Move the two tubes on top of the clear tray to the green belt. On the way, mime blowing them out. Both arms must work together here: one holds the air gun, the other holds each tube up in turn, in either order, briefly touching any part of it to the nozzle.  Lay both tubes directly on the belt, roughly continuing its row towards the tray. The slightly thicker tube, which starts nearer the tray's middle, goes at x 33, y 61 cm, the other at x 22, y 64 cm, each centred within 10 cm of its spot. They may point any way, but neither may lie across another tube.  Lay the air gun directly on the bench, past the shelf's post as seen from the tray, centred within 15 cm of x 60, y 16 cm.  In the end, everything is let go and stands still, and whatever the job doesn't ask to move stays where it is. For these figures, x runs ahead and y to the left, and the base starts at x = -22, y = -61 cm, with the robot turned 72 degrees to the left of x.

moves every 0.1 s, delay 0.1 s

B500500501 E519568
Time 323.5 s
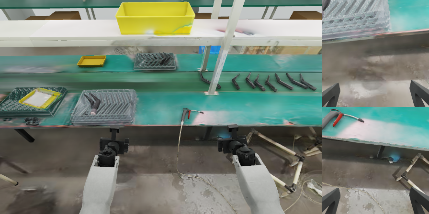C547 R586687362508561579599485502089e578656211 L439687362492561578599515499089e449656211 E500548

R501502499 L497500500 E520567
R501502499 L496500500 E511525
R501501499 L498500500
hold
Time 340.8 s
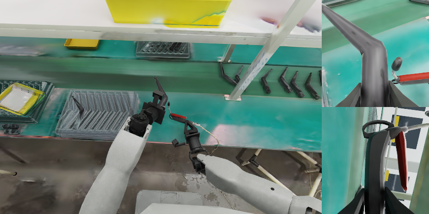C561 R535691334480511597486401508025e620634220 L502665343537562569589500454033e444647204 E504560

R499496501 L498499501
R498496501
R498496501
R499497501
R499497501
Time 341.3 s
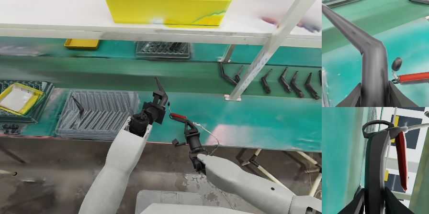C561 R535691334480510597486401507025e620634220 L501665343536562570589500454033e443647204 E504560

R499497501
R499498500
hold
hold
hold
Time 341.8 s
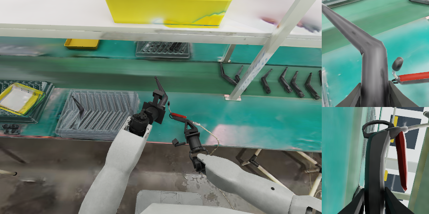C561 R535690334479509597486401506025e620634221 L501665343536562570589500454033e443647206 E504560

hold
B506499496
B511498492
B515496490
B518495488
B519494488
B519493488
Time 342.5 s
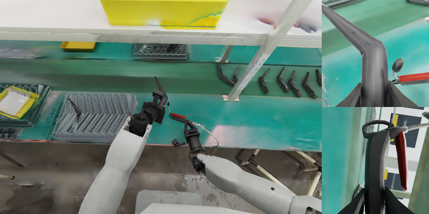C561 R536691335478509597486401506025e622635223 L502666344535562570589500455033e446648205 E504560

B519493488
B518493488
B518493488
B518493487
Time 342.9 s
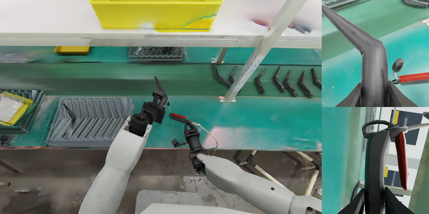C560 R533692339478509597486401506025e620636227 L499667348535562570589500455033e444648209 E504560

B519493487
B519493487
B519493488
B519493488
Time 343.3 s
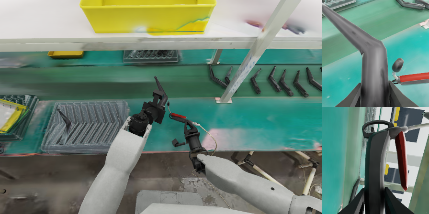C561 R530692339478509597486401506025e617636226 L496667348536562570589500455033e440649209 E504560

B519493488
B519493488
B519493487
B519493487
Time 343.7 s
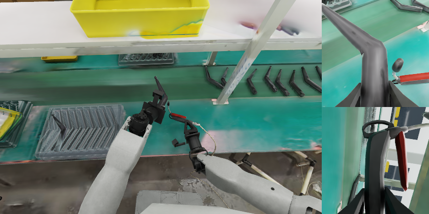C561 R535693339478509597486401506025e622637227 L501669347535562570589500455033e446650208 E504560

B519493488
B518493488
B518493488
B518493488
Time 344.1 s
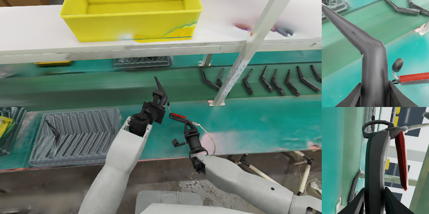C561 R534694332479509597486401506025e620637219 L500669341536562570589500454033e443650202 E504560

B519493488
B519493488
B519493488
B519493488
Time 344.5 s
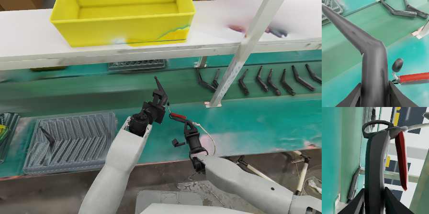C561 R535692336478509597486401506025e621636223 L501667345535562570589500455033e445648206 E504560

B519493488
B514495491
B509497495
B505498498
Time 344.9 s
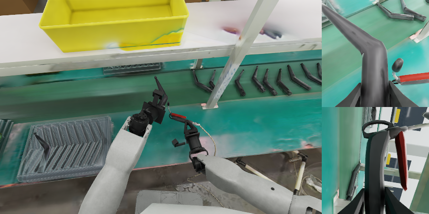C561 R530692337478509597486401506025e616636225 L496667347536562570589500455033e439649207 E504560

hold
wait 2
L503500498
L506500497
L506500497
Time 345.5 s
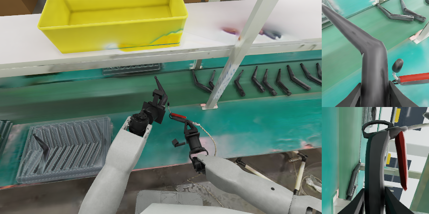C561 R529692337478509597486401506025e616636225 L495667346535562570589500455033e439649207 E504560

L506500496
L508500495
L506501496
L506501496
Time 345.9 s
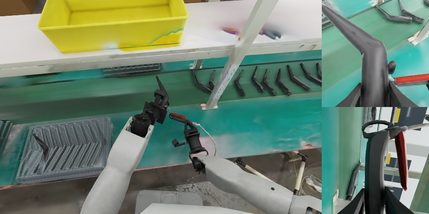C561 R529692337478509597486401506025e616636225 L497666346535561571590500455033e440649207 E504560

L507501495
L508501495
L510502494e499500499
L512501493e498500499
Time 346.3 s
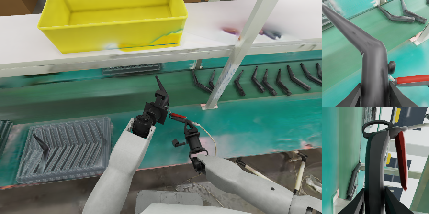C561 R529692337478509597486401506025e616636225 L498666346533561572590502457033e441649206 E504560

L513501492
L500500500500500500490
R499500501 L500500500
L502500498
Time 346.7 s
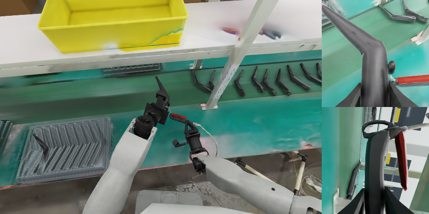C561 R530693337479510597485401507025e616636224 L498667345531562572591503458033e441649206 E504560

R498498501 L502501498
R498499501 L502500499
R499499501 L503509498
R499499501 L503518498
R498499501 L505523497
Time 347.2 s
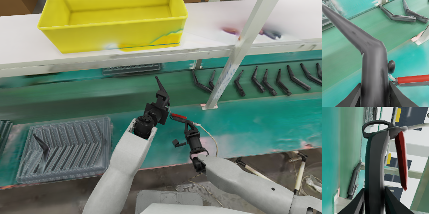C561 R530693337479510597485401507025e616636224 L498667345531561573591503458033e441649206 E504560

R498497501 L505526495
R507496496e502500488 L505518500
R516495492e508497482 L504512505
R532498484 L504510518
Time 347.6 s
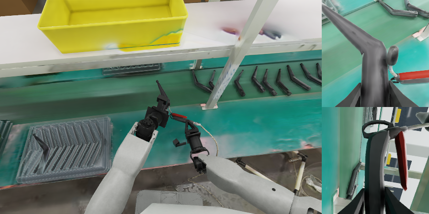C561 R531692338478509597486401506025e617635223 L499676345532562572591503458033e441649206 E504560

R544505477 L503510531
R554505477 L508517547498500501490
R555503478 L511526556496500501490
R546500481 L516532563495500501490e523496567
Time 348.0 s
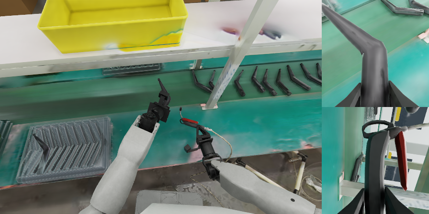C561 R546693329478510597486401507025e626631215 L500683357531564570590502457033e444650217 E504560

R538499484 L520533565494500501490e527492571
R527499488e513489484 L522538565493500502490e532487574
R519499491e508493487 L523542568493499502490e538480579
R509499494 L523546566494499502490e540475579
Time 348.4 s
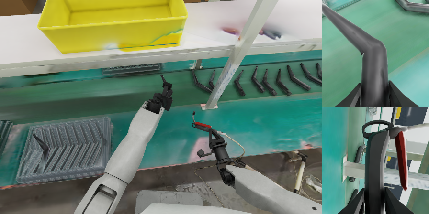C561 R561693325479510597485401506025e634625209 L505697378529570565591501458033e453647241 E504560

R502500497 L524549564494500502490e543468581
R502498500 L521547553495500501490e539468572
R502498500 L517544543497500501490e536467564
R502498500 L513536531e529471551
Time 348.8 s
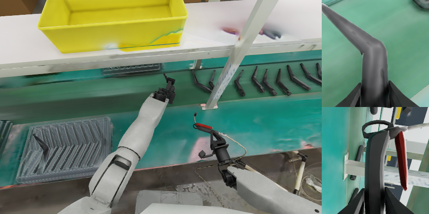C561 R561693323478510597486401507025e634624208 L510710392528574561591500458033e462641258 E504560

R502498501 L510528521e523475539
R502498501 L506517512e516483525
R502498501 L504510507
R502498501 L503505503
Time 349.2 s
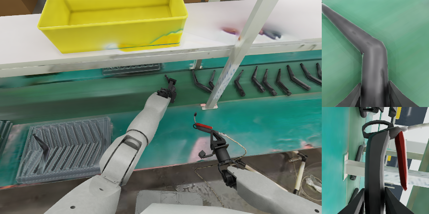C561 R561693323478510597486401507025e634624208 L512720399528575560591500458033e469633271 E504560

R502498501 L502501501
R502498501
R501499500 L501502499
hold
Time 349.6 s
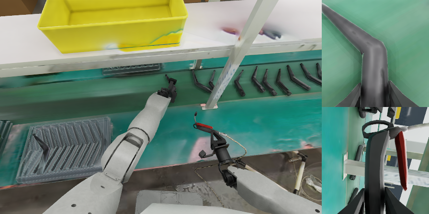C561 R561693324478509597486401506025e634624208 L513721400528574561591500458033e470632273 E504560

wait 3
L501500500500500500524
L500500500500500500524
L500500499500500500521
hold
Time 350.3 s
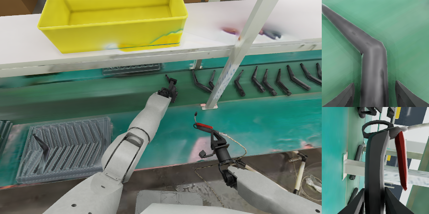C561 R561693324478509597486401506025e635624208 L513721400528574561591500458055e470632273 E504560

L499502499
hold
L499501499
L498489495
L495477490
L488462480
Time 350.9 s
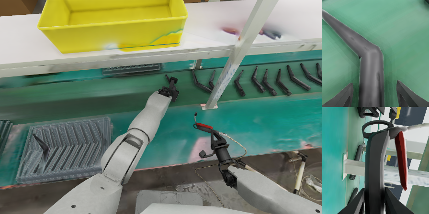C561 R561693324478509597486401506025e635624208 L515716400530574561590499457055e469633270 E504560

L476458471
L460458462e452526451
L451458456e446523448
L440465452e441518446
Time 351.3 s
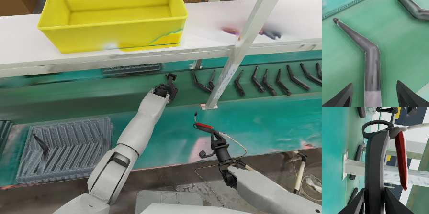C561 R561693324478509597486401506025e635624208 L509699391530573561590499457055e457642256 E504560

L432474450e439513446
L429485449e438507447
L430493451
L434499453
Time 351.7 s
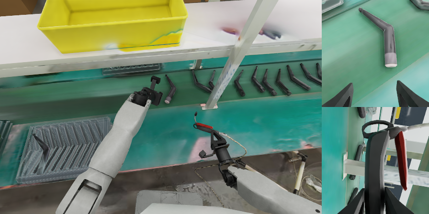C561 R561693324478509597486401506025e635624208 L486688374530573562591499458055e437646238 E504560

L437499455
L439498455
L439499456
L438500456498499502500
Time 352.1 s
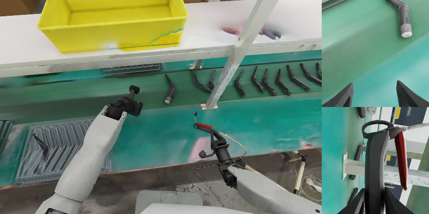C561 R561693324478509597486401506025e635624208 L462685358529573561591499458055e418643220 E504560

L439501455
L442502454499498501500e458474453
L441503453499496501500e461472451
L438504451499495501500e467471449
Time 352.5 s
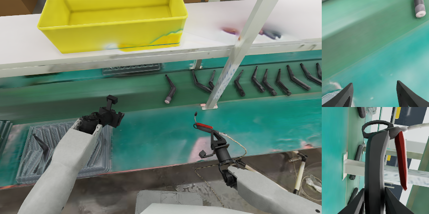C561 R561693324478509597486401506025e635624208 L439683343527574562592499461055e403636203 E504560

L435504449498494501500e473470446
L433505445498493501500e479469444
L431506442498492501500e483468441
L428508438498490500500e490468439
